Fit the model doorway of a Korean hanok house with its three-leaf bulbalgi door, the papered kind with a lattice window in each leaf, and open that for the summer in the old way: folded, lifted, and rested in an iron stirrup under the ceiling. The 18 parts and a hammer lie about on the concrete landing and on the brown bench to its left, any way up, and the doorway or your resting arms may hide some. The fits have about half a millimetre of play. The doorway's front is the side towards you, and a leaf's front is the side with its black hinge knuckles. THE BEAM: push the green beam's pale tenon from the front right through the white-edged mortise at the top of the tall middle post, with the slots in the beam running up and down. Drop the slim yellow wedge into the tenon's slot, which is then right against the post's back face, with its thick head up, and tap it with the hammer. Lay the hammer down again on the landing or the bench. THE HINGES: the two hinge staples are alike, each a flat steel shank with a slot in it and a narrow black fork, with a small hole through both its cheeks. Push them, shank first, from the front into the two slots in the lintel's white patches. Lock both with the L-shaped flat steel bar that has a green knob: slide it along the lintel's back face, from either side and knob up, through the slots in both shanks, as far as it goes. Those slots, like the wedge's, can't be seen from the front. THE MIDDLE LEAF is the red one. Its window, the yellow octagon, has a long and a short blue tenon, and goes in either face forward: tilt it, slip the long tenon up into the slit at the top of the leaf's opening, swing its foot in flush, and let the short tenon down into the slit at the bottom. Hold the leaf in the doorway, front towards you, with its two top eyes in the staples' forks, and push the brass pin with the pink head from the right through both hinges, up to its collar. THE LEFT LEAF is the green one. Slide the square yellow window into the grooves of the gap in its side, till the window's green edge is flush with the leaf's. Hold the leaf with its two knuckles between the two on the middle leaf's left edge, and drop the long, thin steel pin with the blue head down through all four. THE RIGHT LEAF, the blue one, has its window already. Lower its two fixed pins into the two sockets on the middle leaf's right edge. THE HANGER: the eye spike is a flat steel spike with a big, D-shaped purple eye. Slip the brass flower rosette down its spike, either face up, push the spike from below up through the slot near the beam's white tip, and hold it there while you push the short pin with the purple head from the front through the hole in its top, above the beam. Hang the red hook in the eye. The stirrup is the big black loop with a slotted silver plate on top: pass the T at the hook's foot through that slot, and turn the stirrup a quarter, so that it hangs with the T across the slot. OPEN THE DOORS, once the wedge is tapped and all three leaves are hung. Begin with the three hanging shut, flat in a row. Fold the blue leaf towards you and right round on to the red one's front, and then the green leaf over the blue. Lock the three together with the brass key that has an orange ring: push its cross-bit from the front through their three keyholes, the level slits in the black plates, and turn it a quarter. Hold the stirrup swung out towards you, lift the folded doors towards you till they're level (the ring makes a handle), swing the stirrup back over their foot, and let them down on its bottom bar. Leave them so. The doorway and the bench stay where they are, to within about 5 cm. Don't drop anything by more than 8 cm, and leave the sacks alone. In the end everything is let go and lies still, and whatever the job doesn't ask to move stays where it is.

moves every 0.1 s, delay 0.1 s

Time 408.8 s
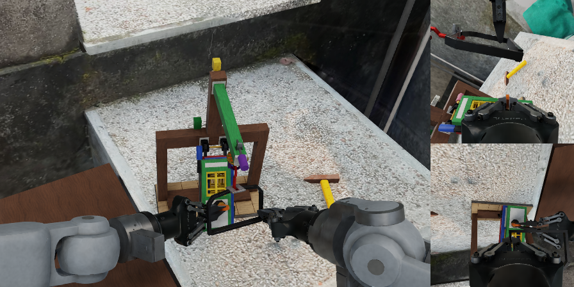C543 R530665384460564566411490457004e634605284 L518682398576534556512577438006e387621313

R501500499498499500496 L503477490479500495496
L502477493479501496496
L501477496479501496496
L501477498479500496496
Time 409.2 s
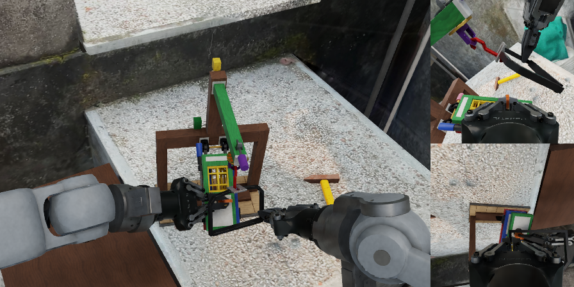C543 R530664384459565564411488456005e635605283 L519672395578544544517553417006e386617311

L501477500480500496496
L501478502481501496495
L500478503481501496495
L500479504483500496495
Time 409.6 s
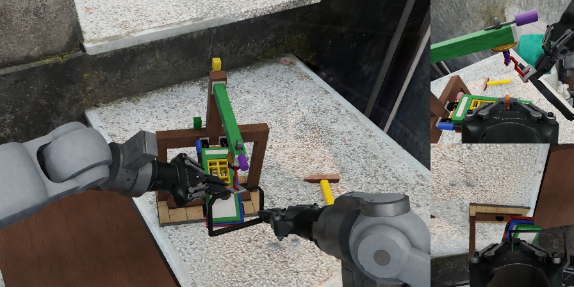C543 R530664384459565564411488455005e635605283 L518663395581551530519526405006e390613313

L500481505484500496495
L500483505486500496495
L500484506487500497495
Re498494500 L501487505489501498495
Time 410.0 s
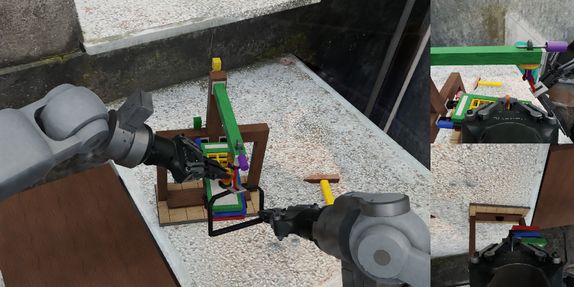C543 R530664384459565564411488455005e635605283 L518656397583553518520503402006e395611316

Re498494500 L501488505491501498495
L501491503494500498495
L501493502496500498495e506490501
L501495501e504491499
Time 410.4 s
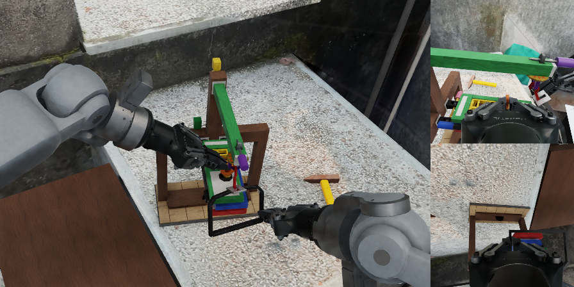C543 R530664384459565564411488455005e634604283 L518653398584553512519491402006e399609319

L501497500
L501498499
L501498499
L501497499
L501497499
L501498499
L501498499
L501497499
L501497499
L501498499
L501498499
L501497499
L501497499
L501498499
L501498499
L501498499
L501498499
L501498499
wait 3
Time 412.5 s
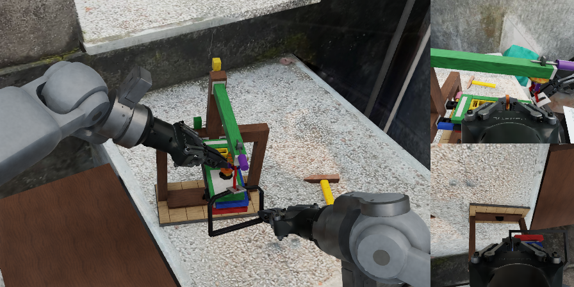C543 R530664384459565564411488455005e634604283 L518652398584553511519490402006e400607319

L501498501
L502497502498500499495
L502497502497500499495
L502497502497500499495
L501499502e506492501
Le505492500
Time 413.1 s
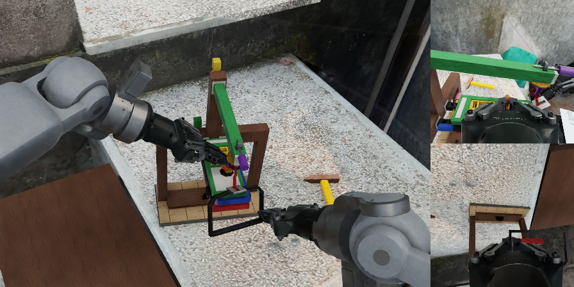C543 R530664384459565564411488455005e634604283 L518651399585552509519486403006e402607320

hold
hold
hold
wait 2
R500500502500502499496
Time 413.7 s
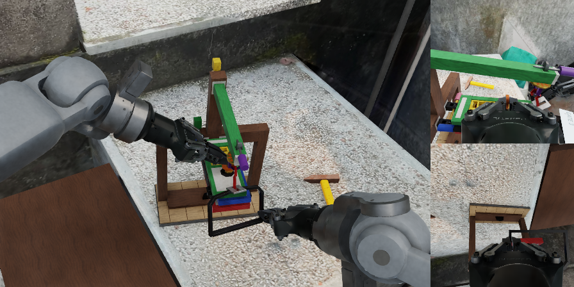C543 R530664384459565564411488455005e634603283 L518651399585552509519486403006e403605320

R499501505501504499496
R498501505502504498496
R498502503502504498496
R497501502502503499496
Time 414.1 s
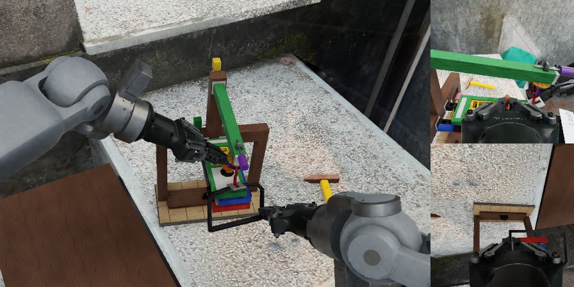C543 R531665386464565567409490461005e632600286 L518651399585552509519486403006e403605320

R497501502502503498496
R498500503503505498496
R498500503503505498496
R498501502505506498496
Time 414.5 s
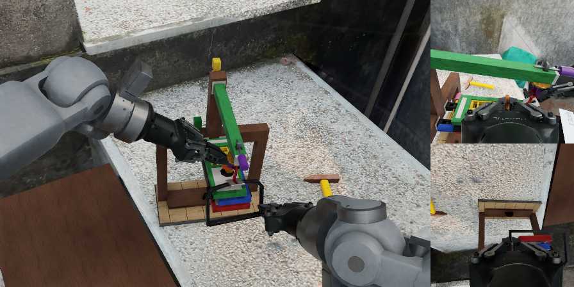C543 R531665388471563572406494467005e629597289 L518651399585552509519486403006e403605320

R498502503506507498496
R496504499504503498496
R497503500506501500496
R499502502509501501496
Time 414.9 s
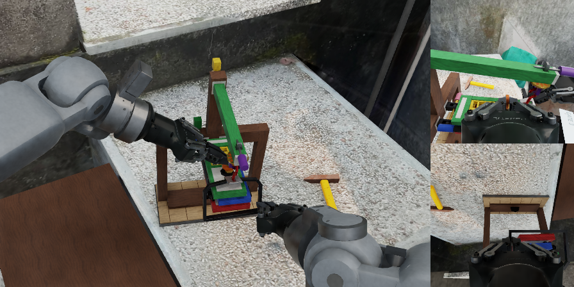C543 R530664390478557579403498474005e625594293 L518651399585552509519486403006e403605320

R498504501509501502496
R498504501509501502496
R498504501510501502496
R498504502510501502496
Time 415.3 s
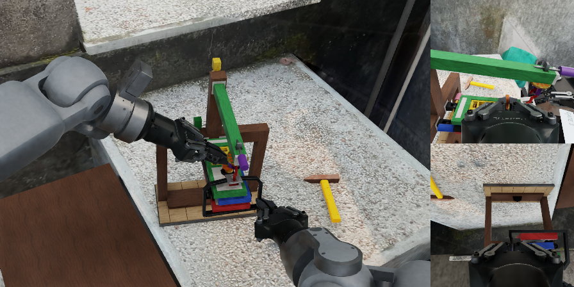C543 R530664391478544587403500476005e624596297 L518651399585552509519486403006e403605320

R498504502509501502496
R499504502509501502496
R499504501509502501496
R498505501509502501496
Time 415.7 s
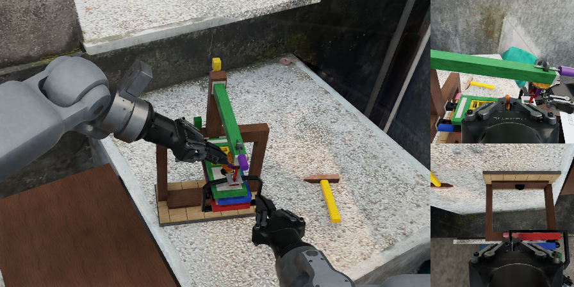C543 R530664393480529594402501479005e622598303 L518651399585552509519486403006e403605320

R496504500505500501496e497513513
R499505499e504512503
hold
hold
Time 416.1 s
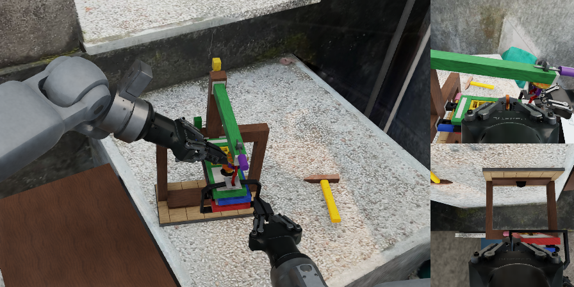C543 R529665393480524595402501479005e620601308 L518651399585552509519486403006e403605320

hold
hold
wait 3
R500501500 L500501499501500501495
R500502500 L501503498502500501495
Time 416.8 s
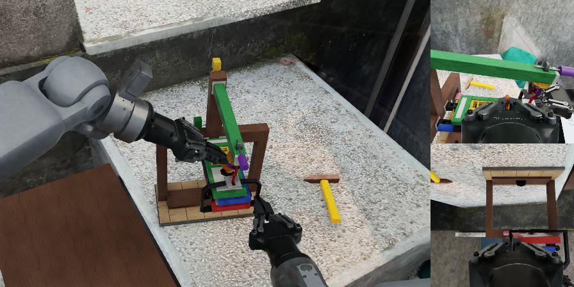C543 R529665393480523595402501479005e620601308 L519651399585552509519486403006e402605319

R500502500 L501503497503500501495
R500502500e507513500 L500503497504500501495
Re508515499 L500503497504500501495
L500503497504500500495e498492495
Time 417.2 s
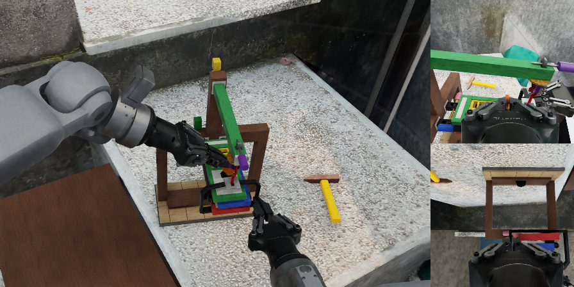C543 R529665393480523595402502479005e621603308 L519652398584553512519491402006e401605319

L500502498e500492496
L499502499
hold
hold
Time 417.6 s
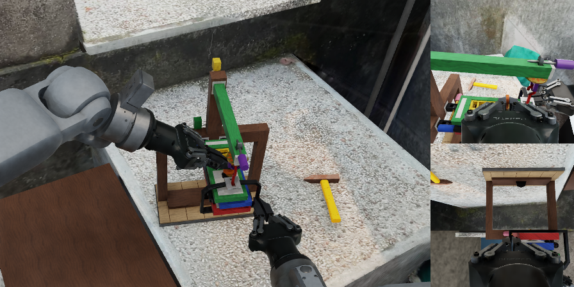C543 R529666393480523595402501480005e622605308 L519653398584552513519494402006e401603317

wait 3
R500500500500500500514 L500500499499500500515
R500500500500500500510 L500500499499500500515
R500500500500500500508 L499500500500500501513
hold
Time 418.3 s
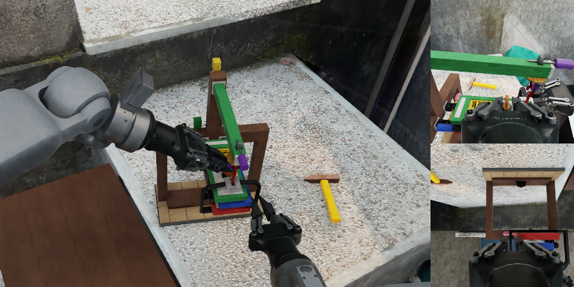C543 R529666393480523595402501480013e622605308 L519653398584553513519493402018e401603317

hold
hold
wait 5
R501499497500497500500 L497498500
R501499495500494500500 L495497499
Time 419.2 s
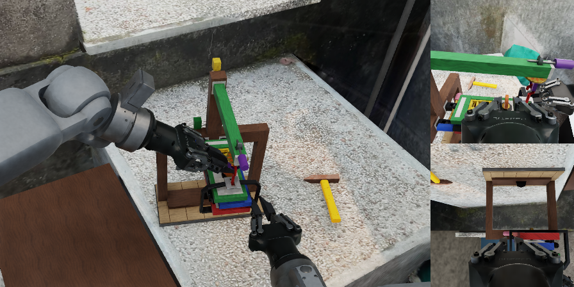C543 R529665393479523595402501478013e623606306 L519653397584553513519493402020e401602317

R504498490500489500500 L488492499500498499500
R504497485500485500500 L482490498
R516497488500487501500 L480488497500497500500
R523497492500489501500 L481489496500496500500
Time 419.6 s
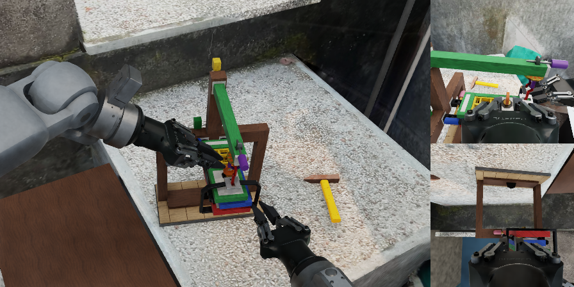C543 R529665388462523590408502460013e634613289 L513650397584553515521493403020e397602314

R530497499500490501500 L480489495500495500500
R532496504500490501500 L480491494500494500500e485490479
R533496509500490502500 L480492494500493499500e485489478
R530496510500489502500 L479494494500493500500
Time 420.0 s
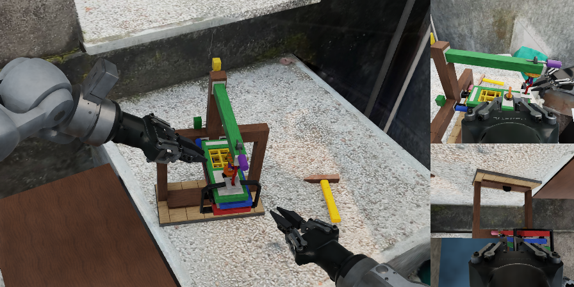C543 R538665386445524580418502443013e643634264 L505645396582553522530494405020e391599307

R531496512501488501500 L479496493500494500500
R531496512501487501500 L481495493500495499500
R529499512500489500500 L483497494499496499500
R525499511500491500500 L485498495499496500500e494492485
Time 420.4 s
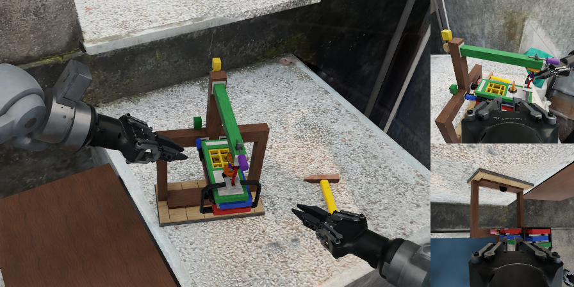C543 R548664387429523567431501427013e643645257 L496643395580553529538494408020e385598299

R517498508501494500500 L491498497e498489488
R512500506500497500500 L494498498
R504501502 L497500499
hold
